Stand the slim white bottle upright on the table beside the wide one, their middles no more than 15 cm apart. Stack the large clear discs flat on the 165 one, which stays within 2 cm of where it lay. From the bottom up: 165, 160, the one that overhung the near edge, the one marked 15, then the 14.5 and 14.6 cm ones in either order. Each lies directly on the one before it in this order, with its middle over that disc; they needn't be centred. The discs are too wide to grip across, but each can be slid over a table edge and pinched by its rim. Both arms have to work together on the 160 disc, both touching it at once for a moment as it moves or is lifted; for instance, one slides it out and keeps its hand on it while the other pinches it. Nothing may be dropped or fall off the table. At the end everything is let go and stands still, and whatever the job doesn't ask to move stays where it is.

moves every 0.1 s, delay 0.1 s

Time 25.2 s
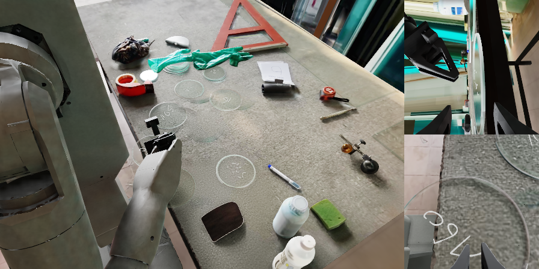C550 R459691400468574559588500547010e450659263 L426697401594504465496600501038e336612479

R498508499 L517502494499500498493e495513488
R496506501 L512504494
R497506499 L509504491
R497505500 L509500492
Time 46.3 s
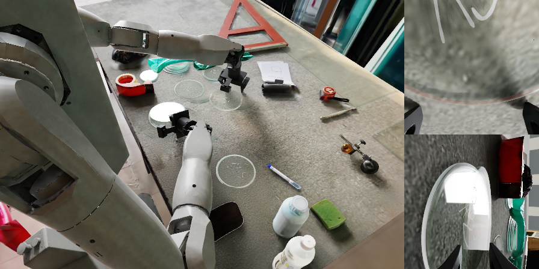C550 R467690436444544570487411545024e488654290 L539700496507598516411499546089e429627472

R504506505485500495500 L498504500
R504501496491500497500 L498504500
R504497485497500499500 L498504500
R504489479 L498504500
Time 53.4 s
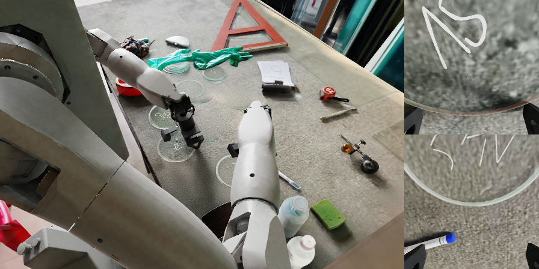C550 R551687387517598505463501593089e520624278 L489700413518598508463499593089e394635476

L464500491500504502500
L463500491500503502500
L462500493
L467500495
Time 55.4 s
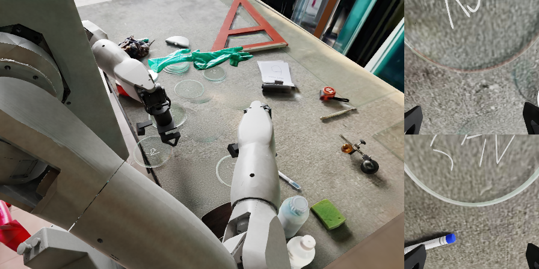C550 R551687387517598505463501593089e520624278 L472686408516599506468499595089e386630481

L500497503
L499497502
L499497503
L499497502
L500498502
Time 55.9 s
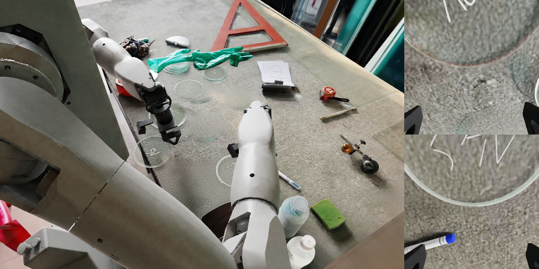C550 R551687387517598505463501593089e520624277 L472686409516599506468499595089e386629482

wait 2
R497509498 L497499500499500498500
R495517496 L494500500497498497500
R494522496 L488500500493495494494
R496521497 L482502499490493493494
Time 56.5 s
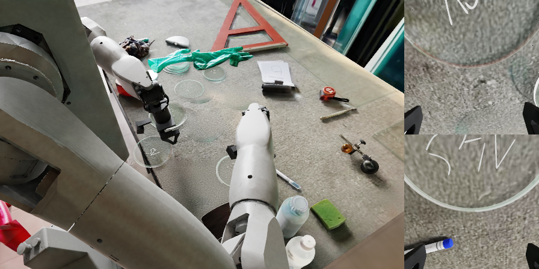C550 R549692386517598506462501592089e519625277 L470685407520598502465506594087e381626484

R500515499 L476502501488492492491
R500510502 L474502501487492491495
R500507502 L472502502487491491492
R501507501 L472502502488491491495
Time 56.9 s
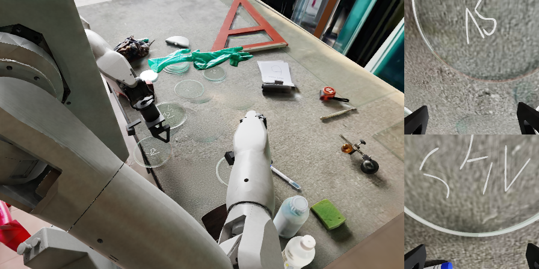C550 R550697386517598506462501592089e517627277 L462685406535593486457529585077e365618487

R500508501 L472502501488491491492
R499508500 L472503501487491491494
R499507501 L472503501487491491491
R499507501 L472503502488491491495
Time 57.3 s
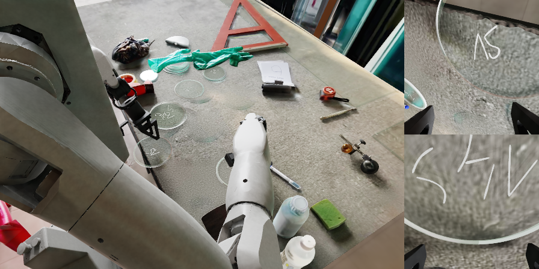C550 R550699386517598506462501592089e517628278 L455684406552581474453553571066e350606489

R500504501 L471503500487491492492
L471503498487491492494
L472504500487491492492
L472505500487491492495
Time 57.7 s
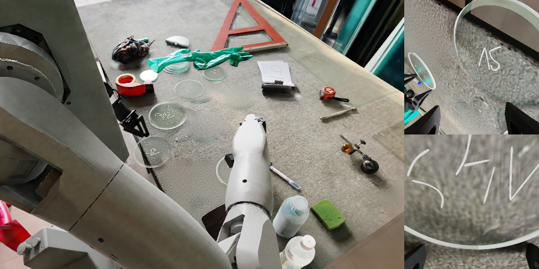C550 R550700386517598506462501592089e517628278 L447682404566568467455570555056e341596489

L472505501487491492492
L472505500487491491494
L474505499488491492492
L476506499489493494494
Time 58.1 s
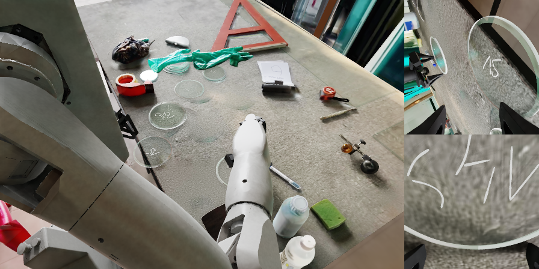C550 R550700386517598506462501592089e517628278 L438682404579550465461585534046e336591489

L482504499491495495500
L486504500494496496500
L489503500495496496500
L489502498495497497500
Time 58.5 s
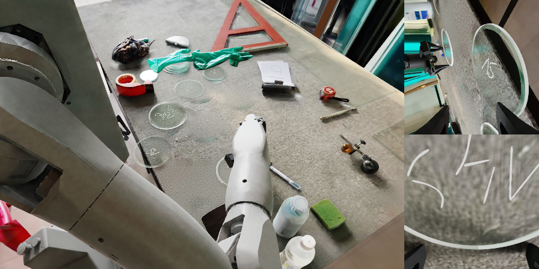C550 R550700386517598506462501592089e517628278 L432682404585540466466592521042e334590487

L490503498495497497500
L493502498496498498500
L493503498496498498494
L493501497496497497494
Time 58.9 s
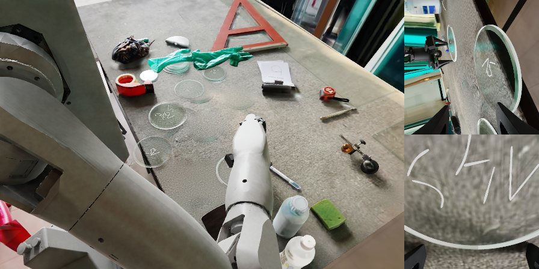C550 R550700386517598506462501592089e517628278 L429682404588534467469594514041e333590487

L494503497497498499500
L496503496
L500501498
hold
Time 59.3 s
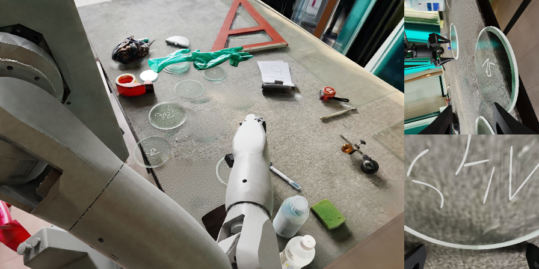C550 R550700386517598506462501593089e517628278 L427682404589532468470595511036e332592486

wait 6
R494499498 L500506500499500496500
R489498496 L501512500498501493500
R483499492 L502525500496502490500
R479500490 L504529499494502486500
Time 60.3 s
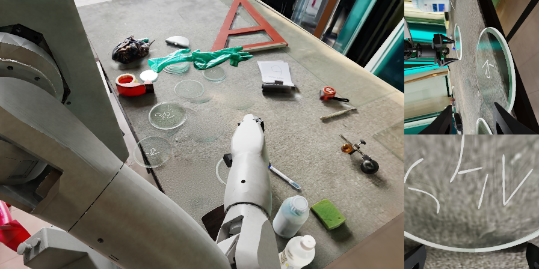C550 R548700386517598506463501593089e516629277 L427685404591524466477597508036e333596484

R475501486 L508533498495501485500
R472501483 L512533496495501485500
R469500483 L519521491496501491494
R469500482499499500500 L524511489498501497494e502527483
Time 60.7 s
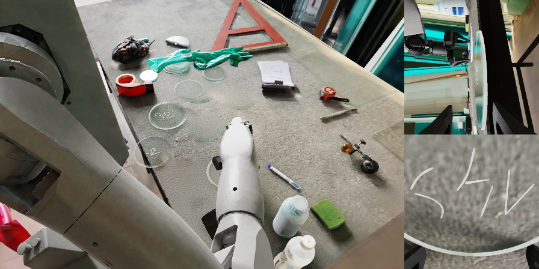C550 R538700383517598507463500593089e514629272 L429697403593504463496600501035e335612478

R469501482499499500500 L527498490499500497493e500517487
R470501482500499499500 L521499492
R470501482 L506503490500501501471
R468502482499499499500 L502501495500501500473
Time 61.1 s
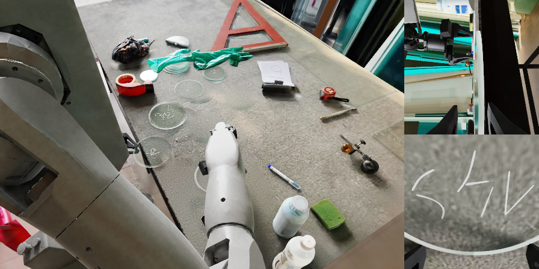C550 R526699378519598508462499593089e510630266 L439698400593500463500600500020e336619473

R469501483e486504484 L502500501501500500487
R468501484e486504484 L502498501501500499495
R468502483 L501498501500500500495e493500495
R470501483500500500500 L501498500500500500495e492500495
